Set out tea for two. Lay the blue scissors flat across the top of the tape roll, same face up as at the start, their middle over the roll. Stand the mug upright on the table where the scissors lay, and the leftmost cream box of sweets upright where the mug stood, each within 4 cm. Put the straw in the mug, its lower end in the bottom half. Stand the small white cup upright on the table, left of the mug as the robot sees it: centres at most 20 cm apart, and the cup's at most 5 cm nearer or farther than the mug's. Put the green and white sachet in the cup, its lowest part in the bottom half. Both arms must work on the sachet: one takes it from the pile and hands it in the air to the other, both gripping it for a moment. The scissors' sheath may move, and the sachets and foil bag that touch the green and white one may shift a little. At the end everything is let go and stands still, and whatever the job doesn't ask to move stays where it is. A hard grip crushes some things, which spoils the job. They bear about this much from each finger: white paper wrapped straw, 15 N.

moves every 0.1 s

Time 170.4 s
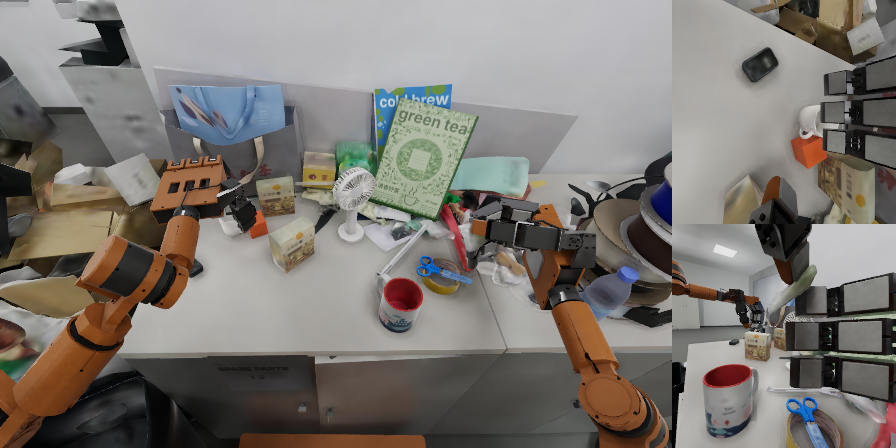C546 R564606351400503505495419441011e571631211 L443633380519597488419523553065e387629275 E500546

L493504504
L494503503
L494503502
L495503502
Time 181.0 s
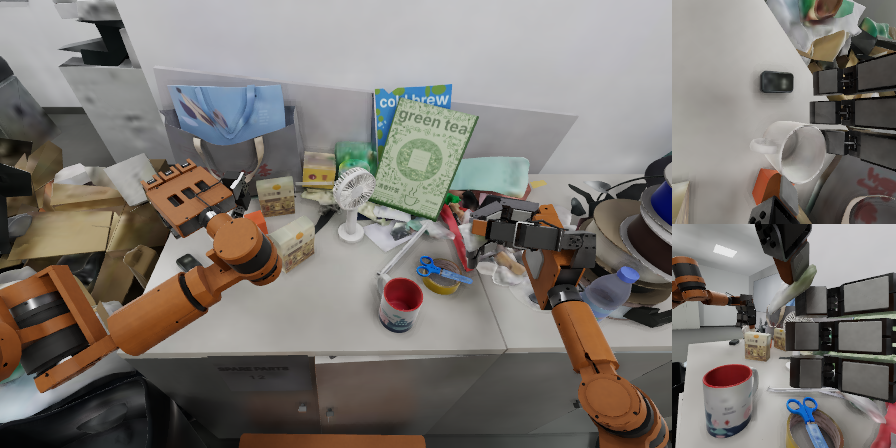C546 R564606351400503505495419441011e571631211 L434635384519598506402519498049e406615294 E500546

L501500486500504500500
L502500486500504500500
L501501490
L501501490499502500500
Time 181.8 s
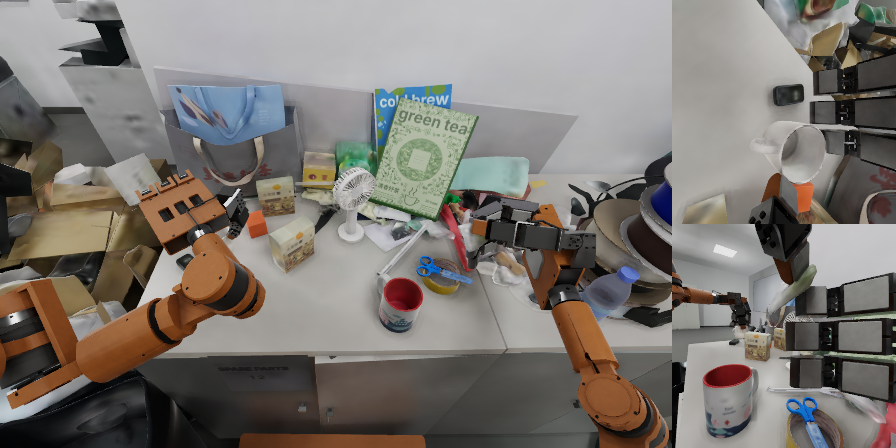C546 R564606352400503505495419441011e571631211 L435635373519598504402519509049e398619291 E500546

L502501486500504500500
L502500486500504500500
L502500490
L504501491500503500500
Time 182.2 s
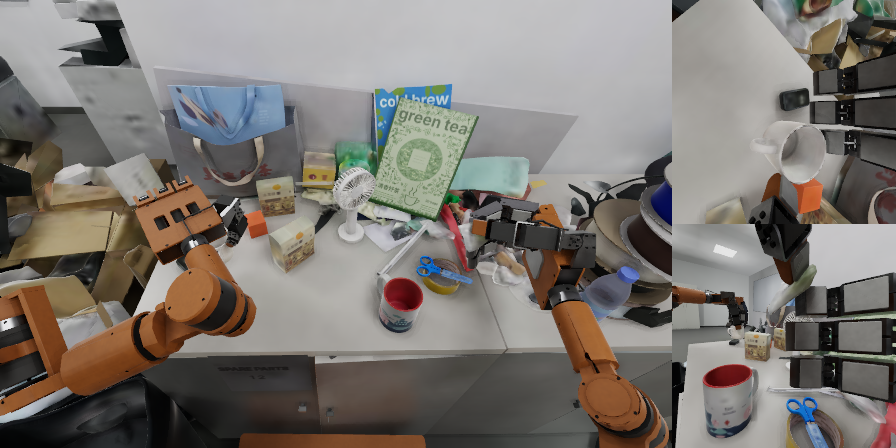C546 R564606352400503505495419441011e571631211 L436635368519598503403519514049e395620289 E500546

L507501490500505500500
L508501488500505500500
L507501488500504500500
L508501488500505500500
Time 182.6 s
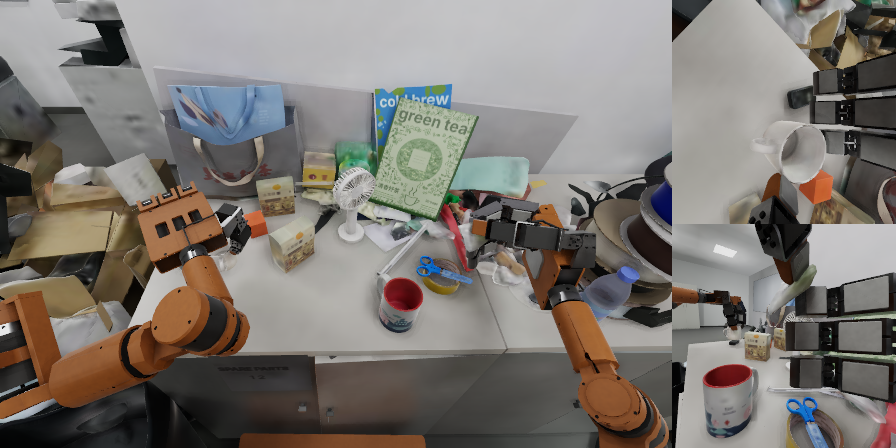C546 R564606352400503505495419441011e571631211 L440635363519598501404519521049e393621287 E500546

L508501489500505500500
L508501489500505500500
L504500494
L505501494500502500500
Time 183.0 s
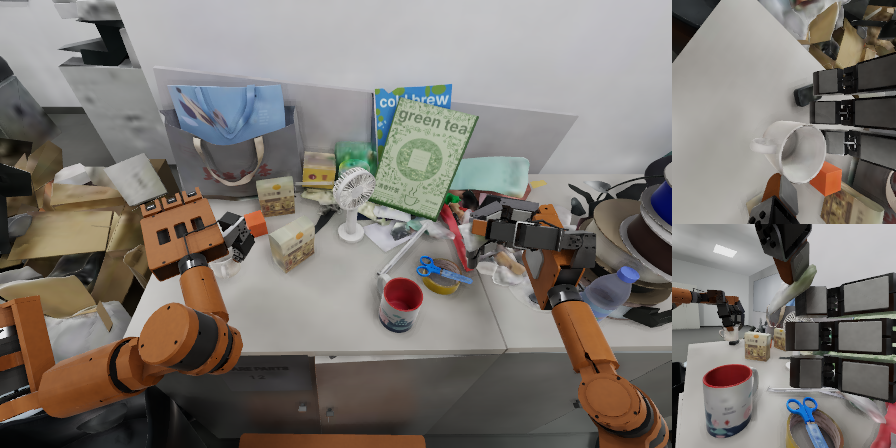C546 R564606352400503505495419441011e571631211 L442636359519598500405519526049e391622286 E500546

L509501492500504500500
L511501491500505500500e497497504
L511501491500505500500e498496505
L511501491500505500500
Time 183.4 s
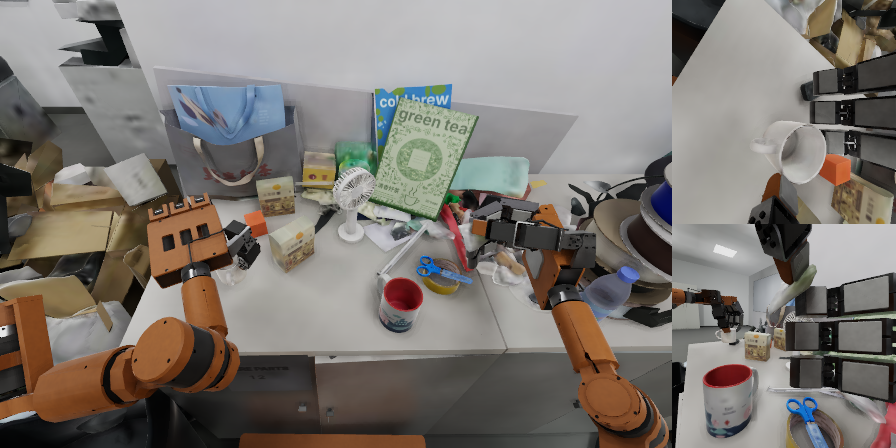C546 R564606352400503505495419441011e571631211 L446637355519598499407519532049e390621286 E500546

L511501491500505500500
L511501491500505500500
L508500494500503500500
L508501493500503500500e499496505
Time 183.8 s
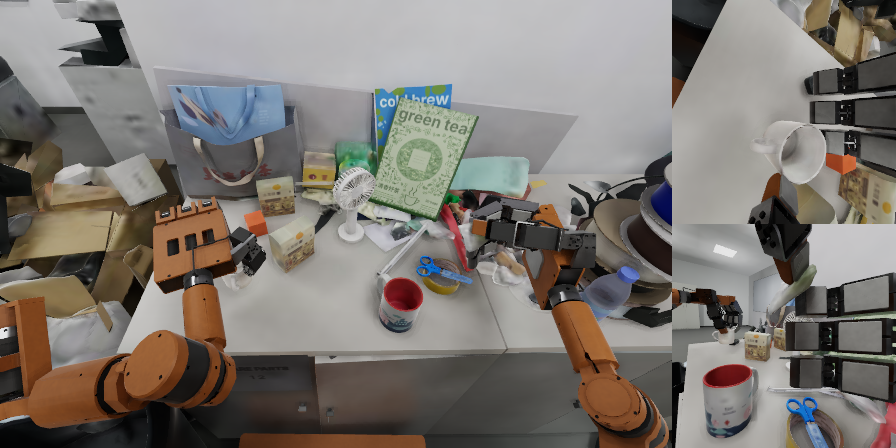C546 R564606352400503505495419441011e571631211 L450637352519598498409518538049e390622286 E500546

L510501491500505500500e498495506
L511500492500505500500
L511501492500505500500
L511501491500505500500
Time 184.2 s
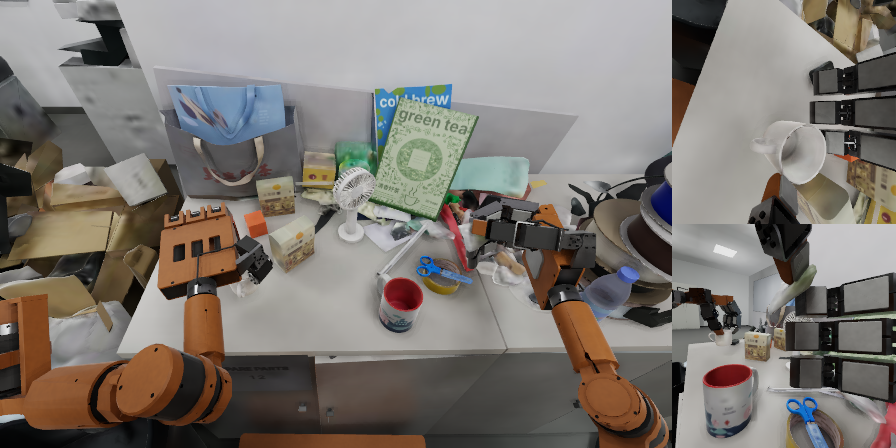C546 R564606352400503505495419441011e571631211 L455637348519598496412518544049e390621287 E500546

L511501491500505500500
L511501491500505500500e501496505
L508501494500503500500e501494507
L509501495500504500500
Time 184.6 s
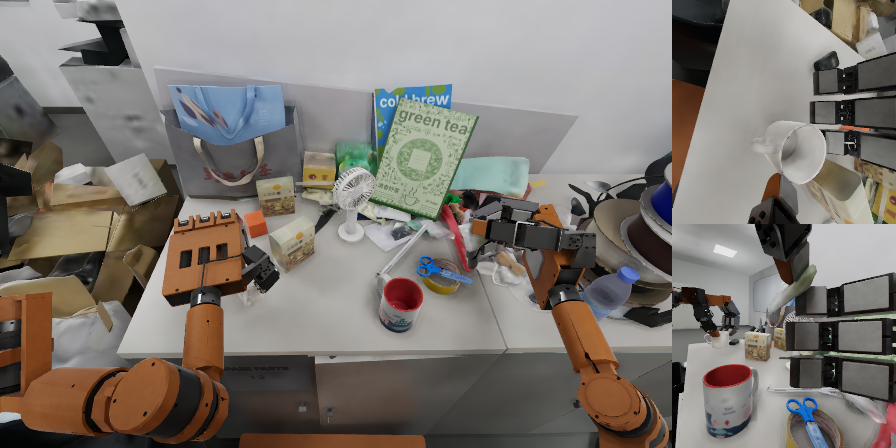C546 R564606352400503505495419441011e571631211 L459638345518598495415519550049e390620288 E500546

L512500494500505500500
L512501494500506500500
L513501494500506500500
L512502494500505500500e501495507
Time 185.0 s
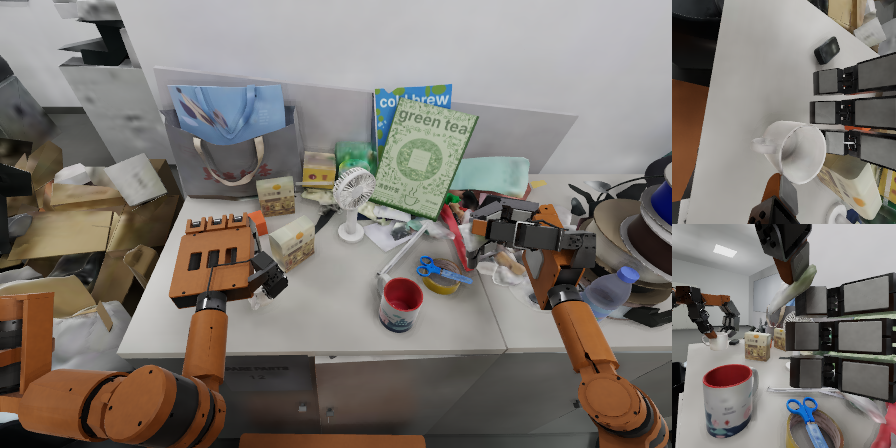C546 R564606352400503505495419441011e571631211 L464638342518598493420519557049e390619289 E500546

L512502493500506500500e501493508
L509501496500504500500
L510501498500504500500
L512501498500506500500
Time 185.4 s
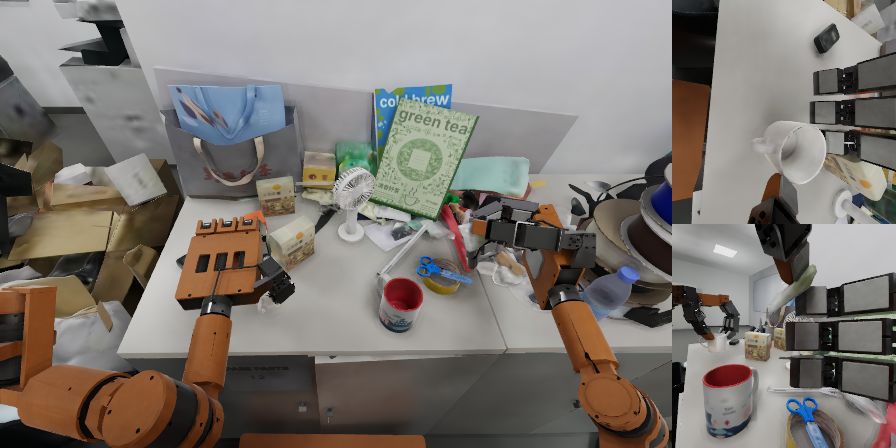C546 R564606352400503505495419441011e571631211 L469638340518598492424519563049e390617291 E500546

L514501498500507500500
L514502498500507500500e500492509
L513502498500506500500e501491510
L511501499500505501500
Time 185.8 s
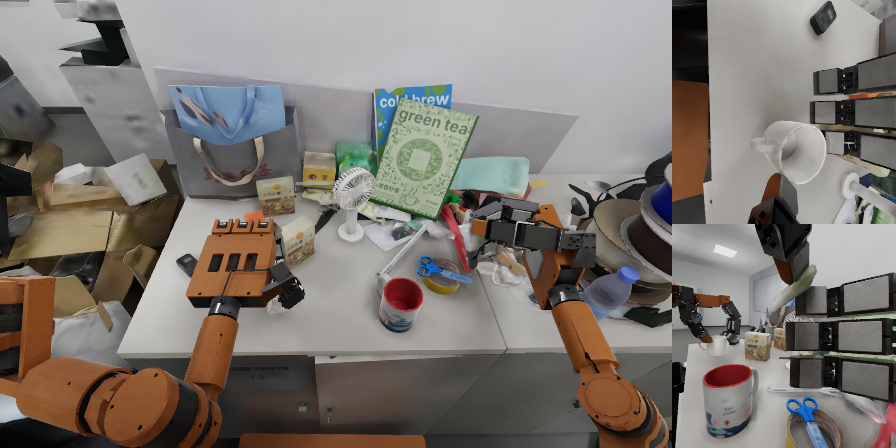C546 R564606352400503505495419441011e571631211 L474639339517598490430519569049e389615293 E500546

L511501499500505500500
L513502498500506500500
L514502498500506500500
L514502499500506500500e500491509
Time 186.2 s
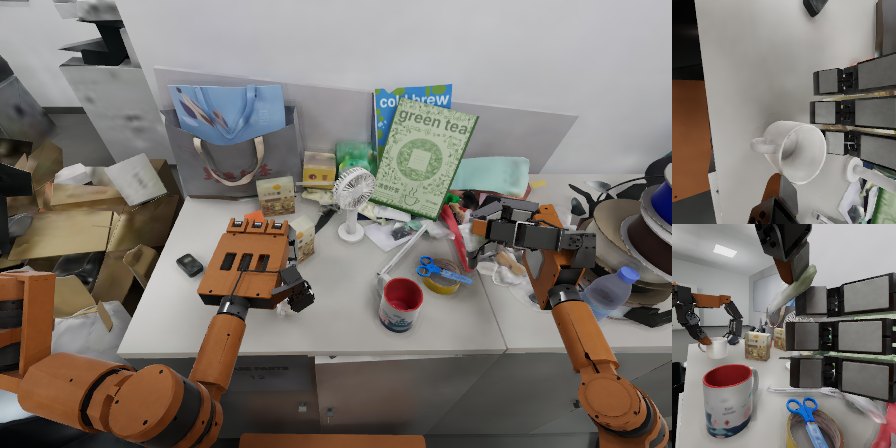C546 R564606352400503505495419441011e571631211 L480640339516598489437519575049e389614295 E500546

L514502499500507500500e500489510
L511501499500506500500
L511502499500505500500
L512502499500506500500
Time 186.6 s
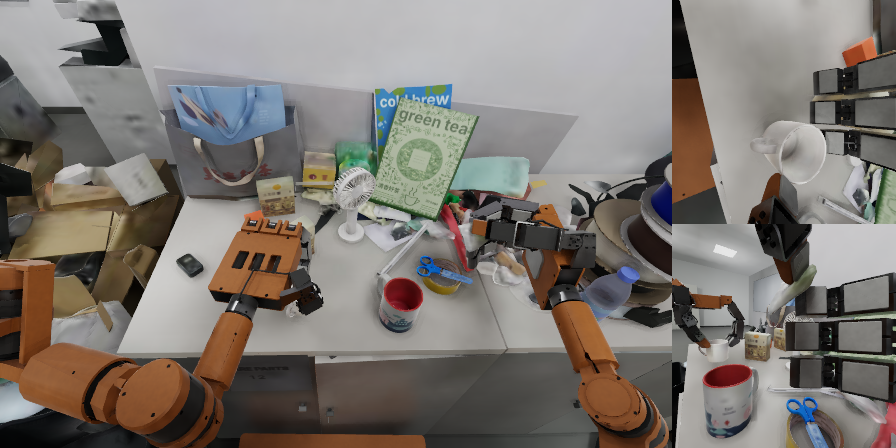C546 R564606352400503505495419441011e571631211 L485640338516598487444519580049e389611298 E500546

L513502499500506500500
L513503499500506501500e502492508
L512502499500505500500e502491508
L510501499500505500500
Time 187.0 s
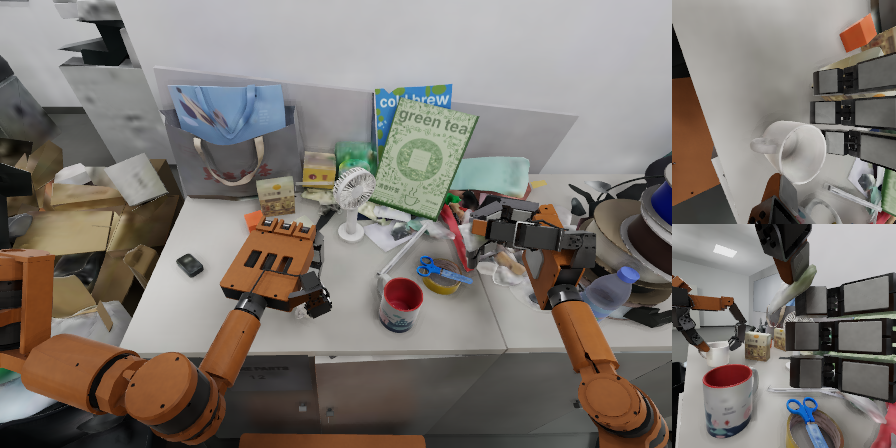C546 R564606352400503505495419441011e571631211 L490641337514598486450519585049e389608300 E500546

L508503499500504500500
L507504500
L507504500500501500500
L507504499500502500500
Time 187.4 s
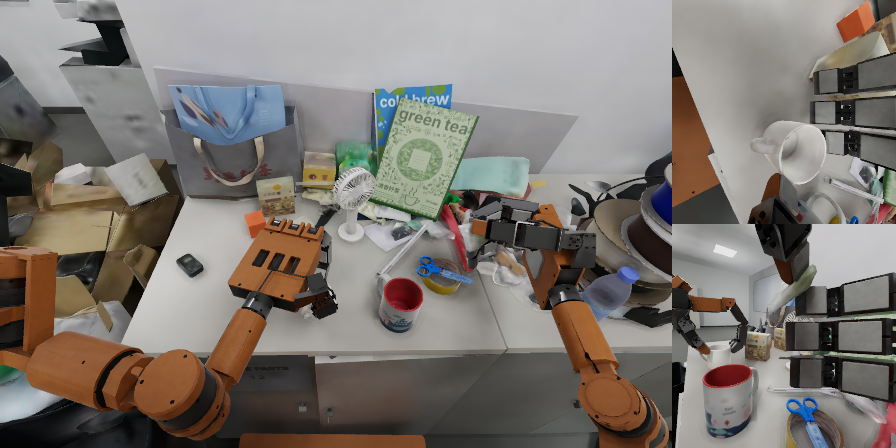C546 R564606352400503505495419441011e571631211 L493643338514598486453519586049e390607300 E500546

L505504499e503494505
L504503500500502500500e504494506
L504503500
L504502500
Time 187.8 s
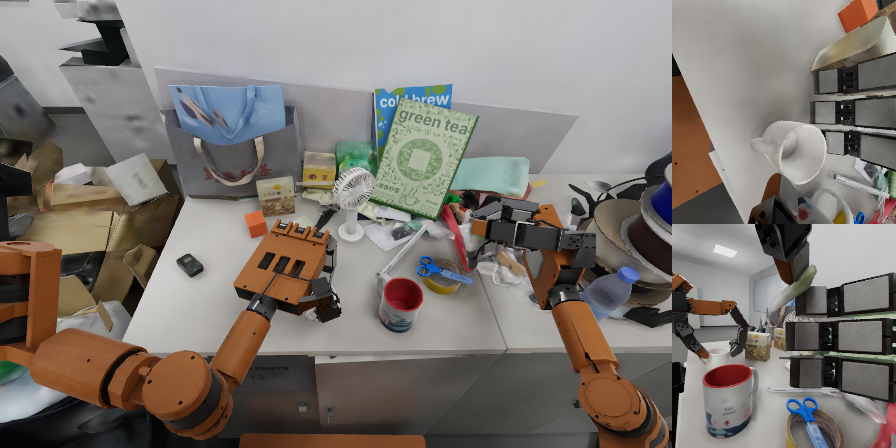C546 R564606352400503505495419441011e571631211 L495644337513598485455519587049e391606301 E500546

L504502500500501500500
L503502500
L502503500
L502502500
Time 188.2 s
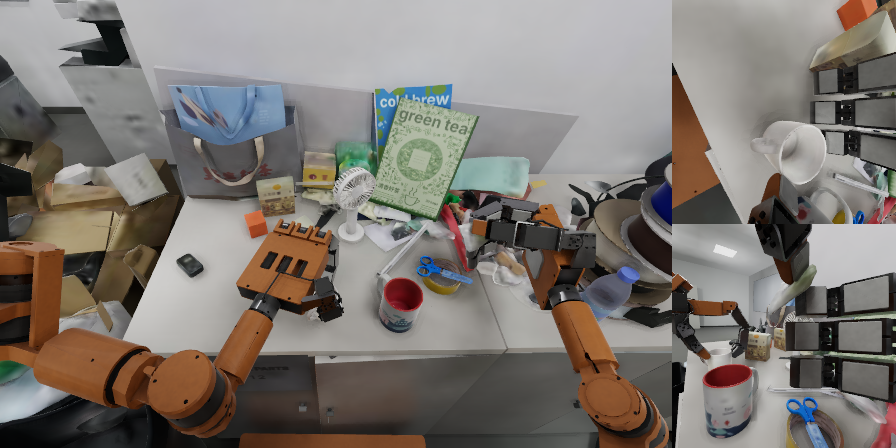C546 R564606352400503505495419441011e571631211 L496645338513598485456519588049e392606302 E500546

L502502499e504496504
L502502500e504495504
L501502500
L501502500
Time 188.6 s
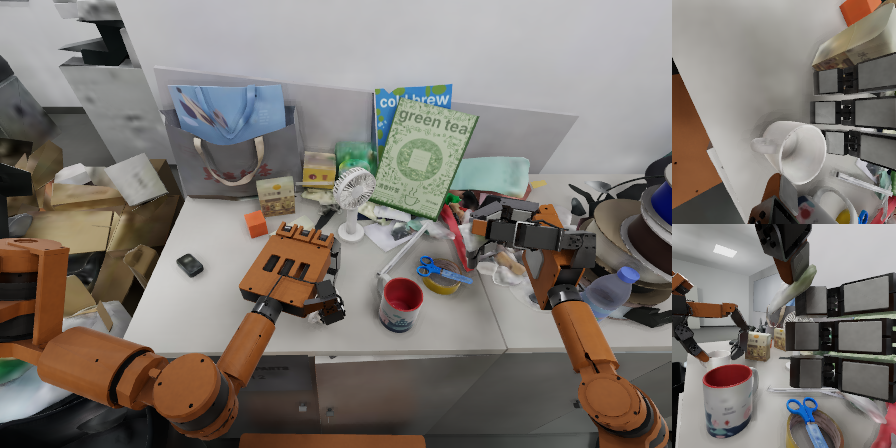C546 R564606352400503505495419441011e571631211 L497646337513598485456519588049e393605302 E500546

L502502500
L502502500
L502502500
L501502500
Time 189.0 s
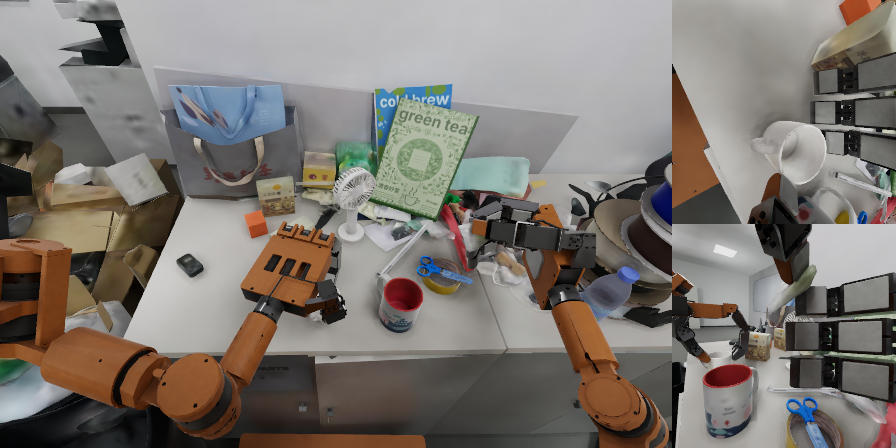C546 R564606352400503505495419441011e571631211 L497646338513598485456519588049e393606302 E500546

L501502500
L502502500e503496503
L502502500e503496504
hold
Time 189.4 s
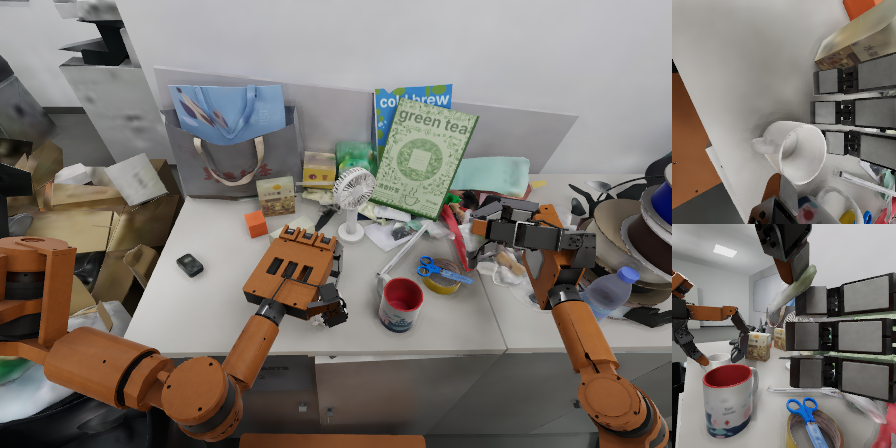C546 R564606352400503505495419441011e571631211 L498648337513598485456519588049e394605303 E500546

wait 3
L500501500
L500502500
L500503500
L500503500
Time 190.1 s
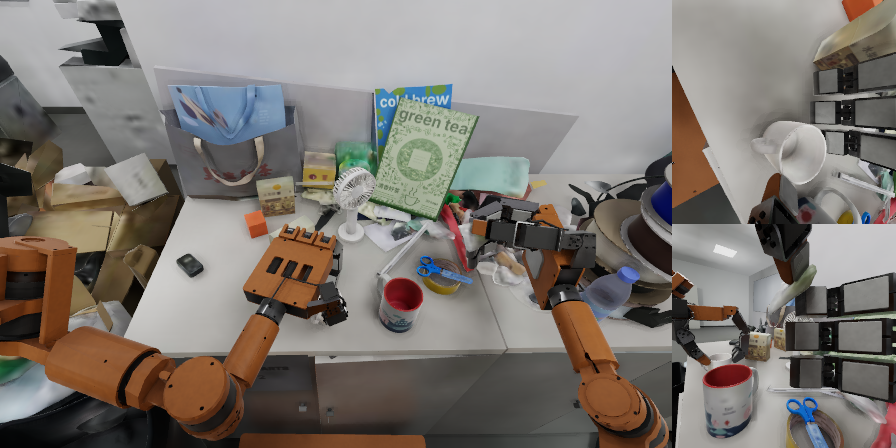C546 R564606352400503505495419441011e571631211 L498648338513598485456519588049e394605303 E500546

L500503500
hold
hold
L500502500
L500503500
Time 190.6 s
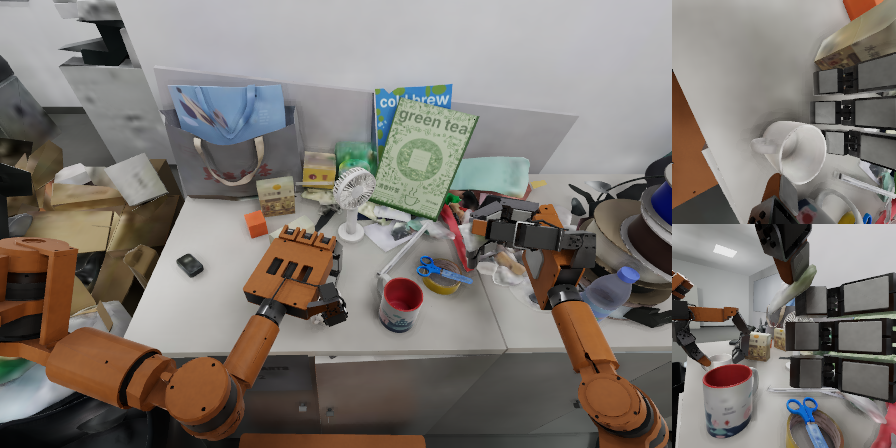C546 R564606352400503505495419441011e571631211 L498649338513598485456519588049e394605303 E500546

L500503500
L500503500
L500502500e502496503
L500502500e502496503
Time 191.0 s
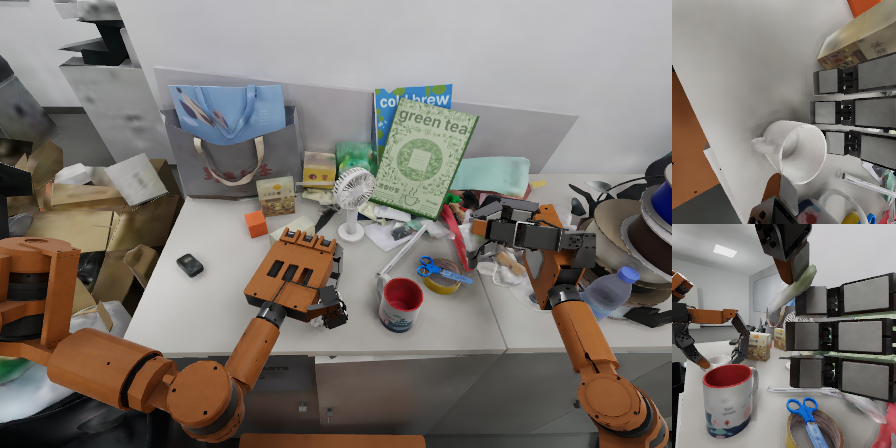C546 R564606352400503505495419441011e571631211 L498650337513598485456519588049e395605303 E500546

L500502500
L500502500
L500503500
L500500500
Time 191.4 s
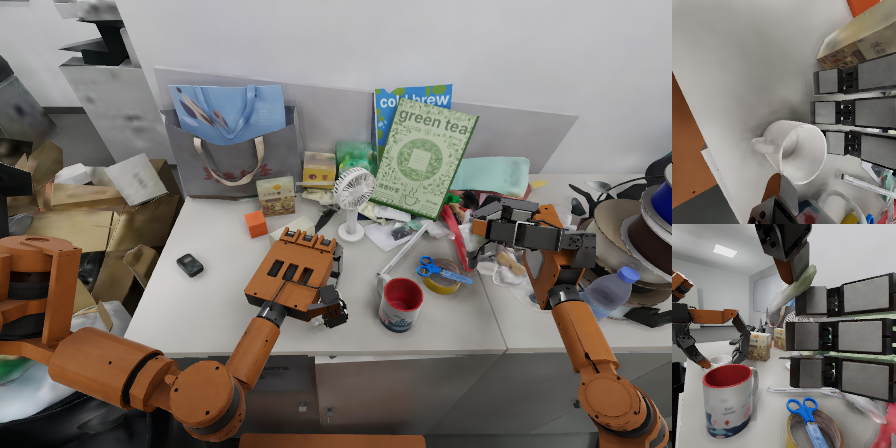C546 R564606352400503505495419441011e571631211 L498650338514598485456519588049e395605303 E500546

L500500500
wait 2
L500501499500500500514
L499500499500500500514
L499500499500500500511
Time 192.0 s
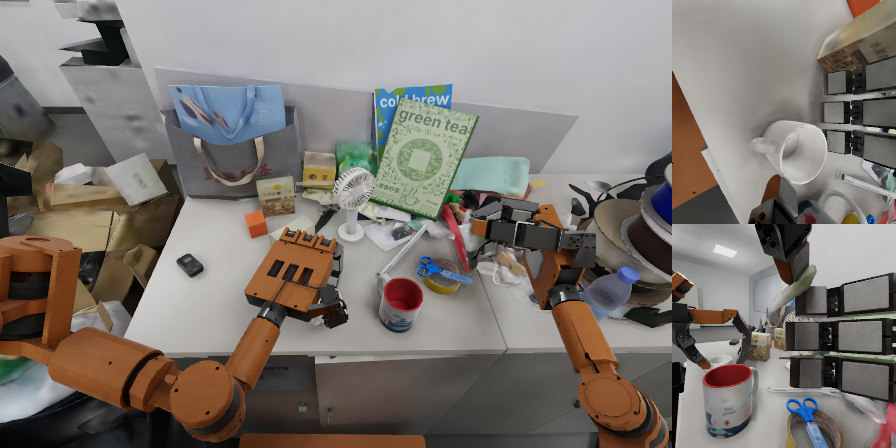C546 R564606352400503505495419441011e571631211 L498650337513598485456519588066e395605303 E500546

L499501498500500500508
L500497498
L500492499
L500478500
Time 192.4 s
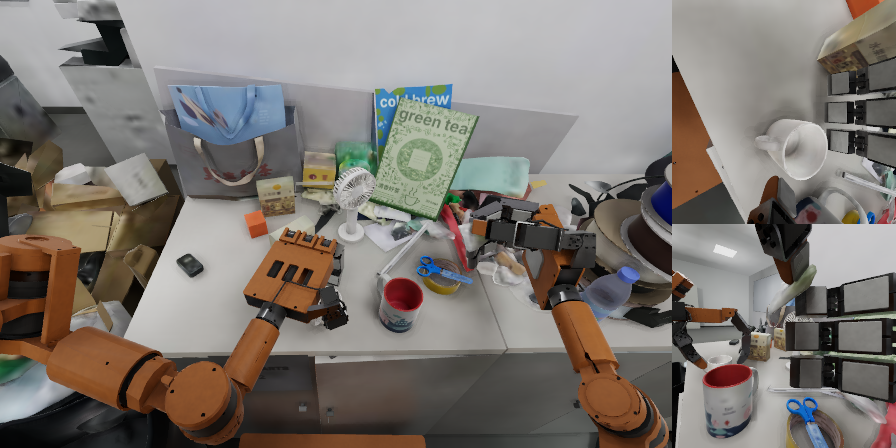C546 R564606352400503505495419441011e571631211 L498648336513598485456519588071e395604303 E500546

L500465500
L500475500500500500490
L500490500500500500490
L500495500500500500488
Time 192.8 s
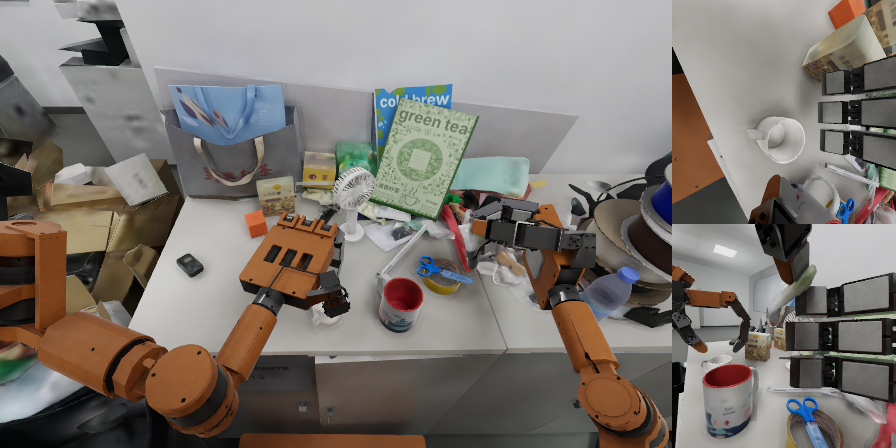C546 R564606352400503505495419441011e571631211 L498639337513598485456519588052e395600306 E500546

L500494500500500500485
L500494499500500500492
L500494500500500500490
L500497500
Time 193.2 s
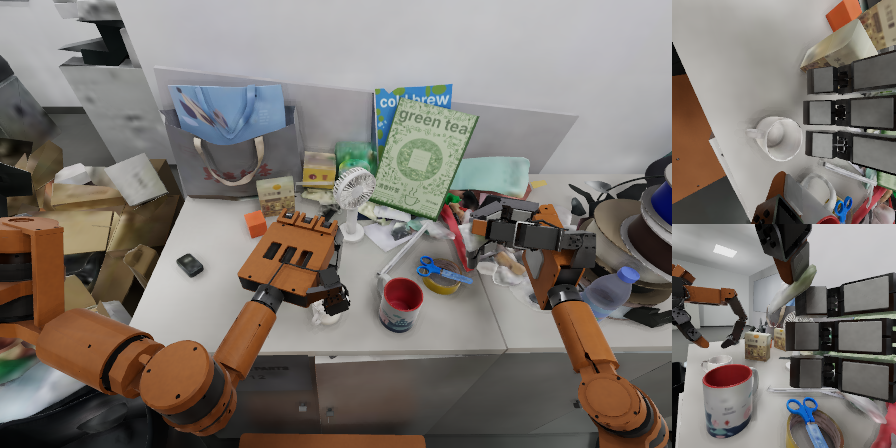C546 R564606352400503505495419441011e571631211 L498637337513598485456519588036e396599307 E500546

hold
hold
hold
L500500500500500499500e499500500
L502499499499499496500e500502499
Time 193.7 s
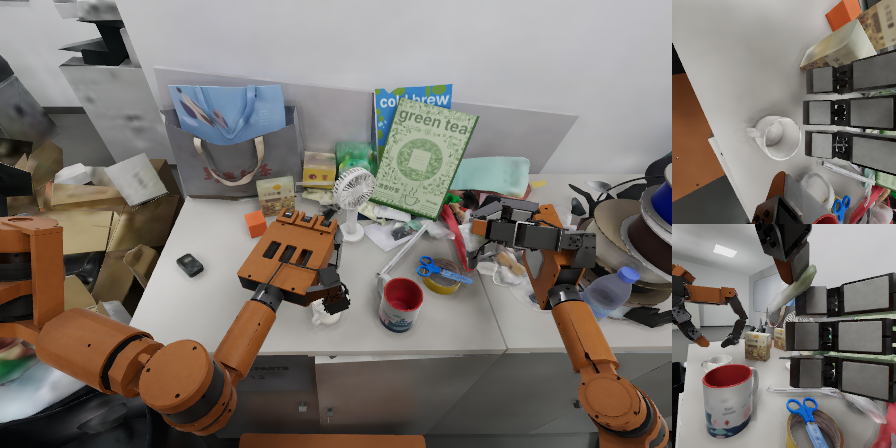C546 R564606352400503505495419441011e571631211 L499636337514598485456520588035e396600306 E500546

L505498499497497492500e501505497
L507496500496495487500e502508496
L508495500495494484500e503509494
L508493501495493481500e504511493
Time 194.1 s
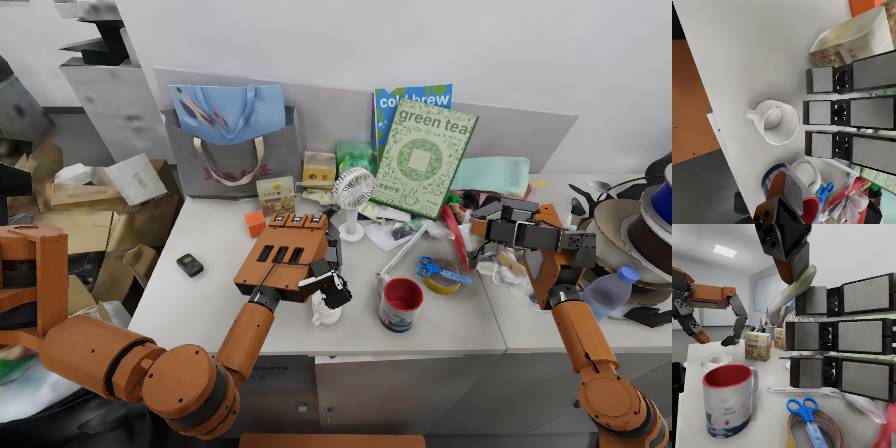C546 R564606352400503505495419441011e571631211 L501634337536591481456535583035e396602305 E500546

L508490502495492479500e505512492
L507488502495491477500e506513491
L505486503495490475500e506514490
L502484505495489474500e506514489
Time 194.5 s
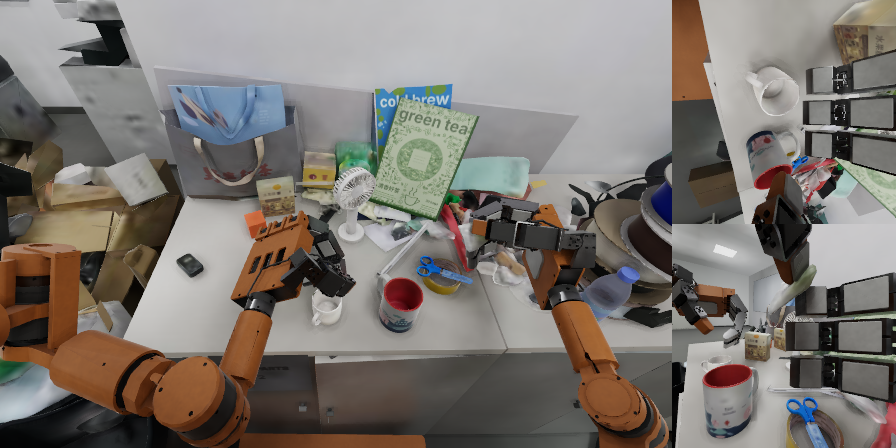C546 R564606352400503505495419441011e571631211 L504628338568571482462556573035e399608301 E500546

L498482506496489474500e506514489
L495482506497489473500e506514488
L492482506499489474500e506513488
L489482506499489475500e506513488
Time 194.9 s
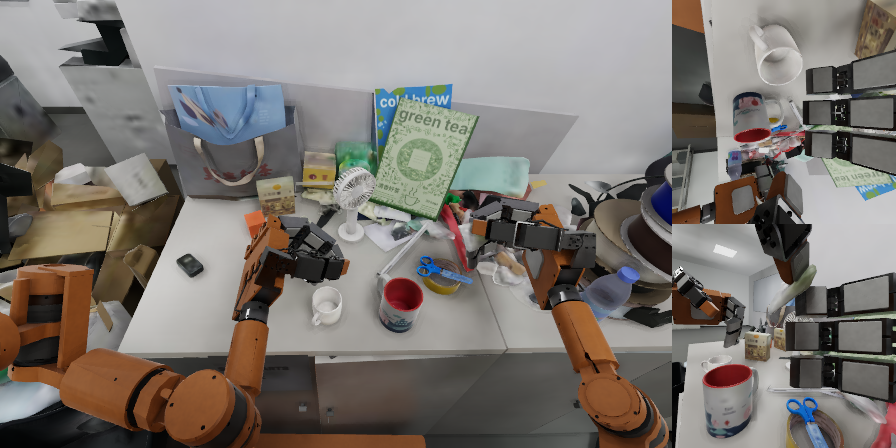C546 R564606352400503505495419441011e571631211 L502619340593537493477572565035e401613296 E500546

L486482505500489476500e506512488
L484484504501490478500e505511489
L484487502501491481500e504509490
L484489502501492484500e504508492
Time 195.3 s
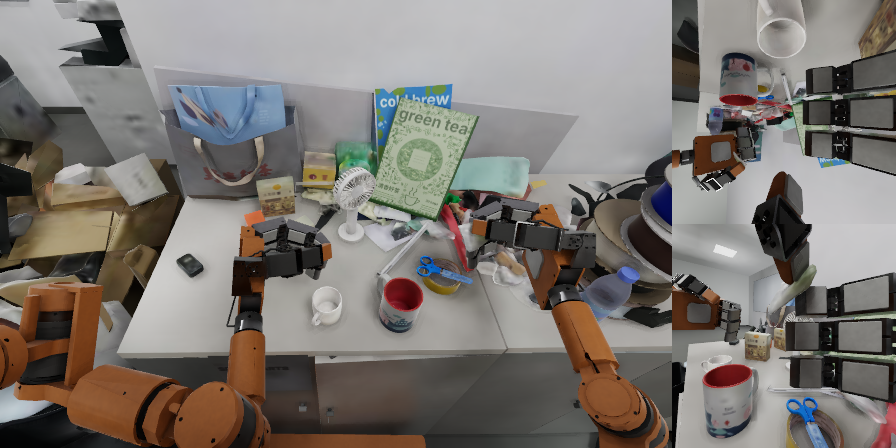C546 R564606352400503505495419441011e571631211 L496613342599509506490576564035e403617292 E500546

L486491501501494487500e503506493
L490494500501495490500e502505495
L494497500501497495500e502503497
L498499500e500501499
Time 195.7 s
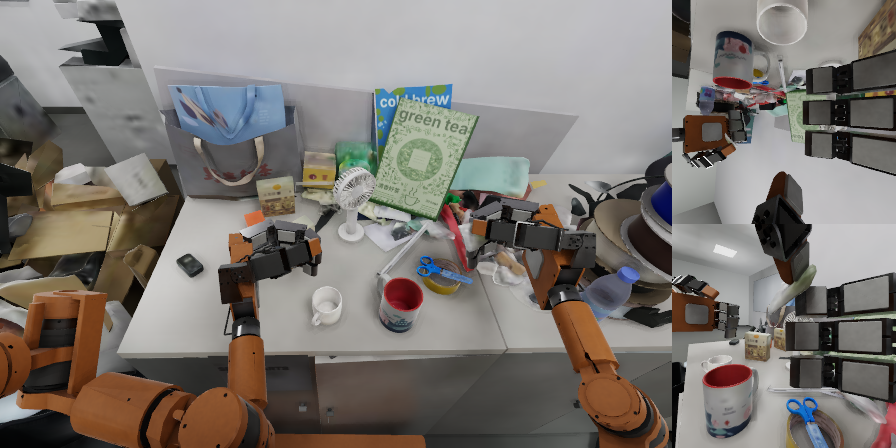C546 R564606352400503505495419441011e571631211 L492610342599494513496577564035e404619290 E500546

hold
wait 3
R497501500e500501501
R489501501499498501500e500501502
R479501501498495501500e501502504
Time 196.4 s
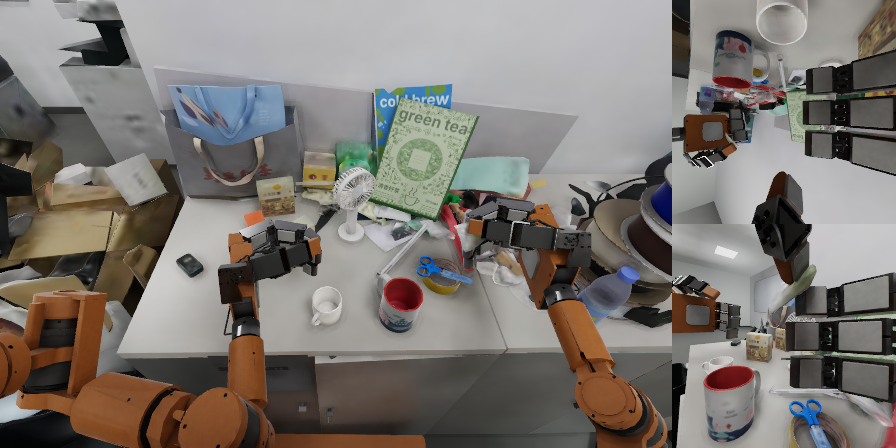C546 R561606352400502503497419442011e571631212 L492610342599494513496576564035e404619290 E500546

R470502500498494501500e501503505
R462504499497493502500e501503505
R456506499495492502500e502504507
R453507498495491501500e502504509
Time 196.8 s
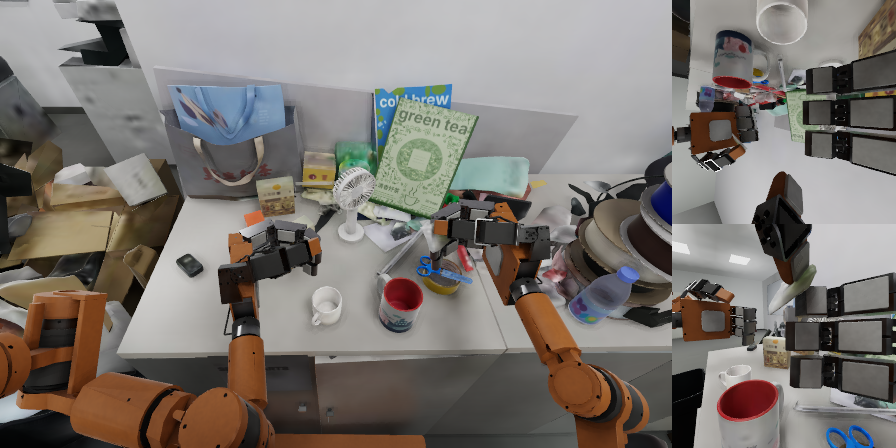C546 R544607352400498492506416447011e572632214 L492610342599494513496576564035e404619290 E500546

R450509496494491499500e502505510
R451510495494493500500e503505510
R453512495494495499500e504505510
R458513495494496498500e504505512
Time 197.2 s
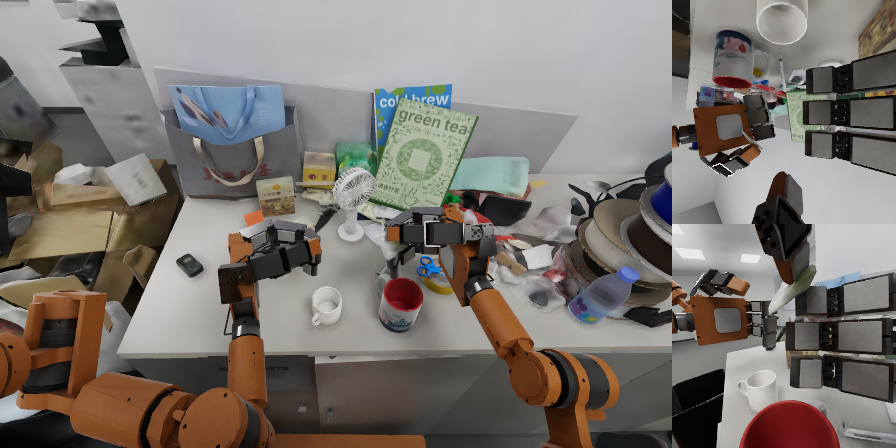C546 R525610350401496483512412454011e573634218 L492610342599494513496576564035e404619290 E500546

R463514496494498497500e504505512
R467512497496500496500e504505513
R473510498498502495500e505505513
R480507500500504496500e506505513
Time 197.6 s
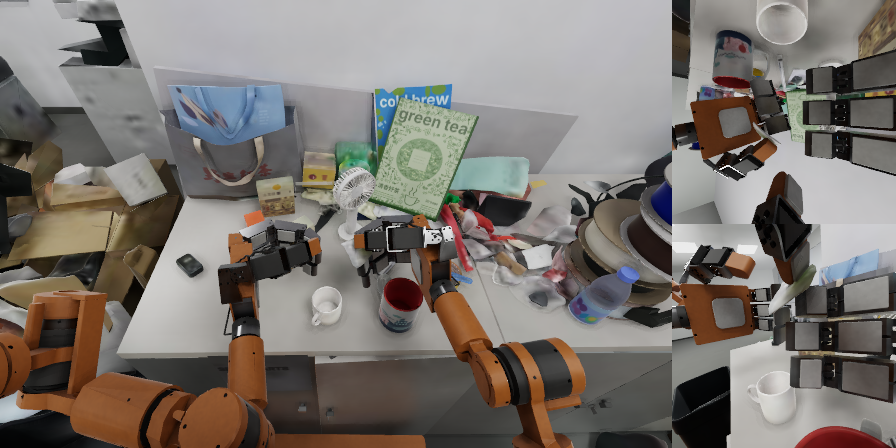C546 R510615349401498484508409460011e575636224 L492610342599494513496576564035e404619290 E500546

R486503502502506496500e506505513
R490498502504507496500e505504513
R494493503506507497500e505504512
R498489503507507498500e505503512
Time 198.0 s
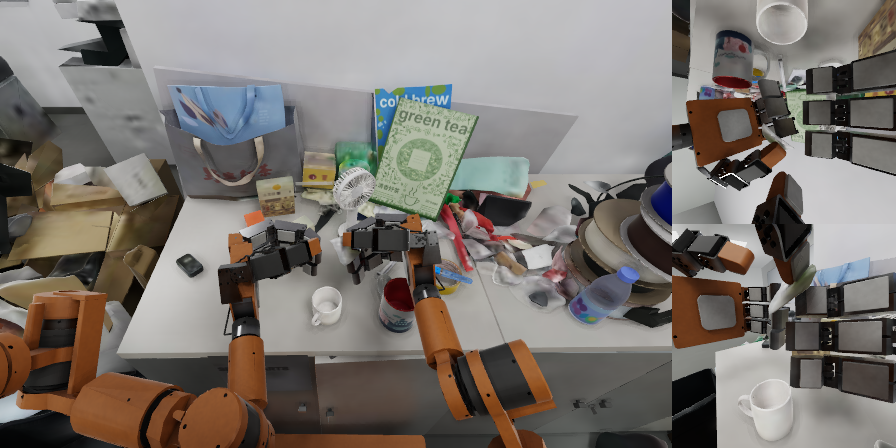C546 R506613350400502494501411454011e578638229 L492610342599494513496576564035e404619290 E500546

R500486502508507499500e505503511
R501485501508506499500e505503509
R501485499508505499500e504502508
R501486499507504500500e504502507
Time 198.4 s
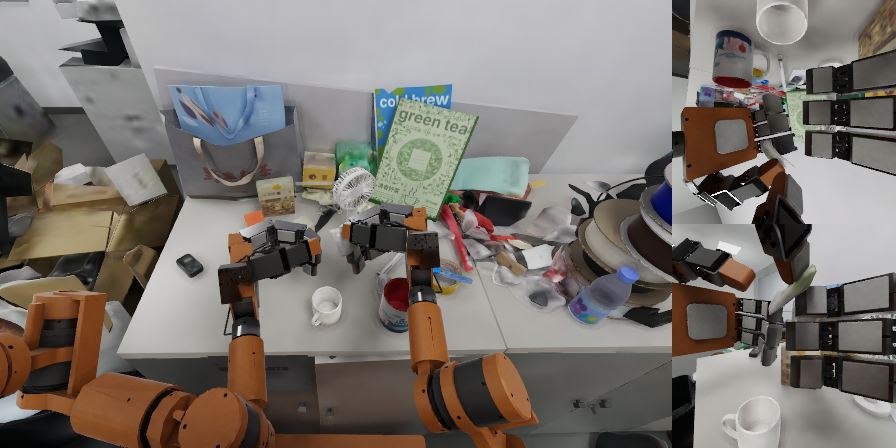C546 R506607350400502503497417444011e579639232 L492610342599494513496576564035e404619290 E500546

R501489499505503500500e503501505
R501493499503502500500e502501502
R501498500e501500501
hold
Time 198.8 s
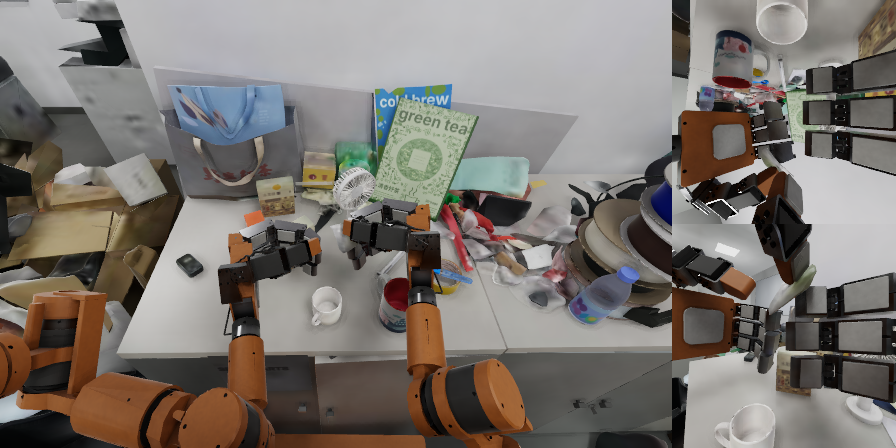C546 R506604349400502505495419441011e580639234 L492610342599494513496576564035e404619290 E500546

hold
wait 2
L503496503
L506493507
L509490509
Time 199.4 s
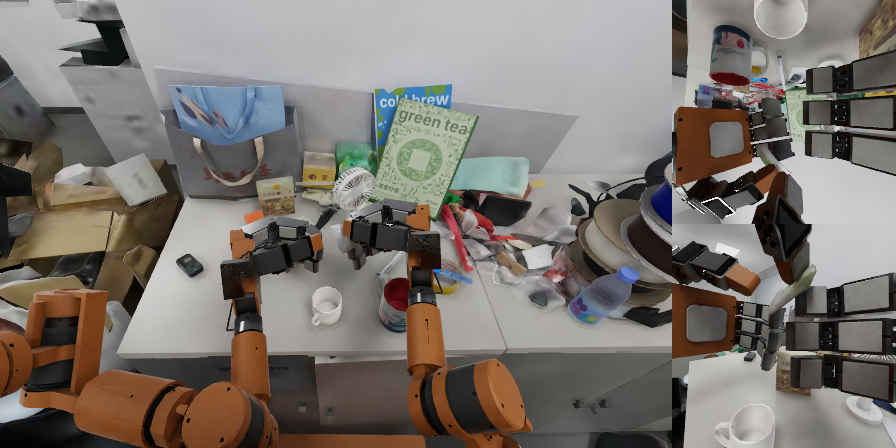C546 R506604349400502505495419441011e580639234 L493609344599494513496577564035e405619290 E500546

L510488511
L508491508
L505496504
L504498503
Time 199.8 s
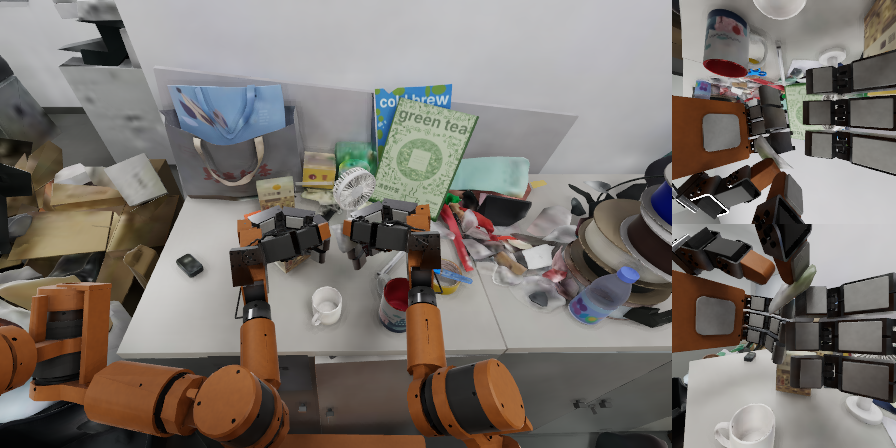C546 R506604349400502505495419441011e580639234 L496606347599494513496577564035e408617292 E500546

L504498502
L503498502
L502498502
L503499501
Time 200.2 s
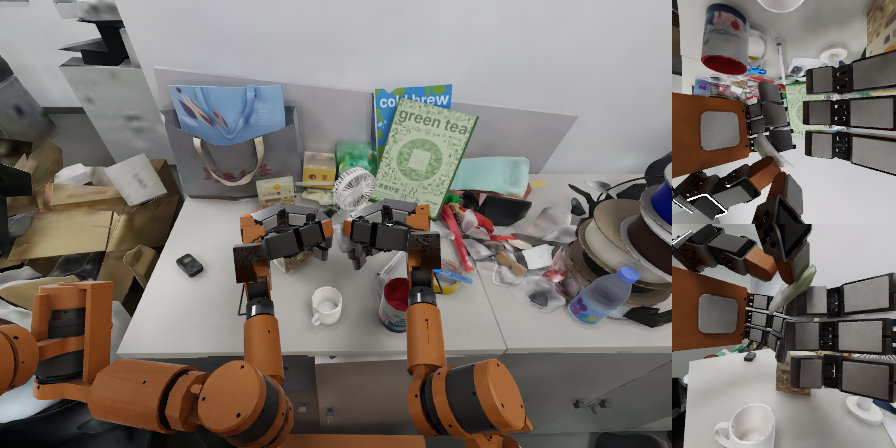C546 R506604349400502505495419441011e580639234 L497605348599494513496577564035e409617292 E500546

L503500500
L503500500
L502500501
L502500501
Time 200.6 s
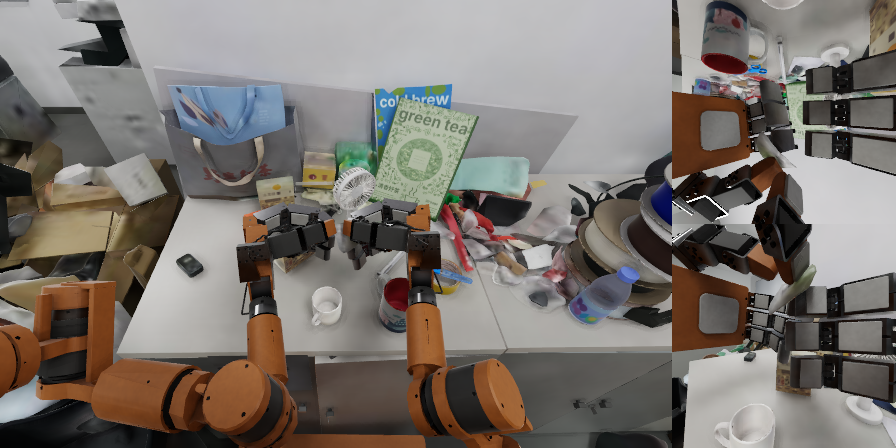C546 R506604349400502505495419441011e580639234 L498605348599494513496576564035e410617292 E500546

L502500501
L503500500
L502500500
L502500500500500499496
